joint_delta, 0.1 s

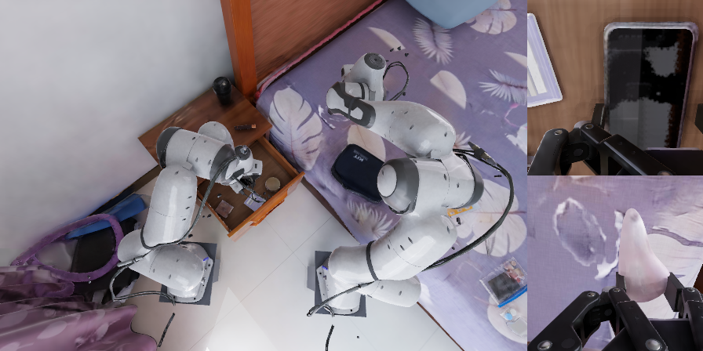R joints -18 25 22 -108 -5 138 -46, 665 -253 169, 13 10 -99, -77 64 -3, 44. L joints -19 50 1 -129 28 178 -2, 423 133 -161, 0 3 -100, 71 70 2, 89. Camera 10 18 1163, 31 1 -95, 7 -100 1

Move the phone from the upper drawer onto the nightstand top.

R500500500500500500500460 L498514500506500520498499
